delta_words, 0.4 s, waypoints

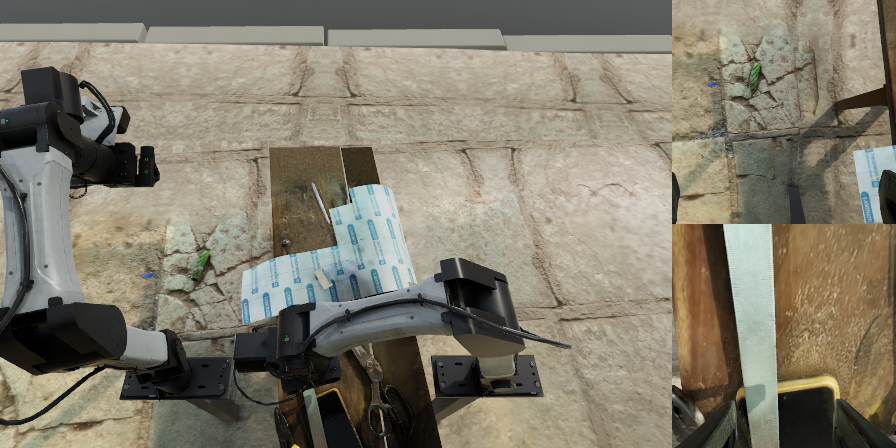R -44 805 168, 3 100 -2, 97 -3 26, 48. L -369 571 458, -2 89 45, 100 0 3, 98. Camera 873, 0 85 53, 100 0 0

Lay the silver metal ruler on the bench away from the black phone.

R left 10 up 3 tipaway 1 tipleft 2 close 1 L right 0
